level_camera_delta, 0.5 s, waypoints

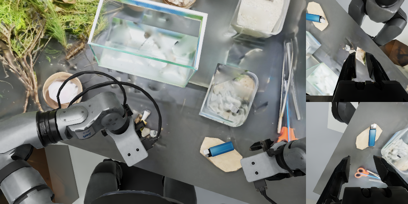R 278 728 -29, -19 97 -12, -31 6 95, 54. L -13 756 22, 28 91 -31, -86 10 -49, 23. Camera 850, 5 99 15, 100 -5 0

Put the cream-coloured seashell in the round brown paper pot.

R500500501500500500501 L448510560500451509494
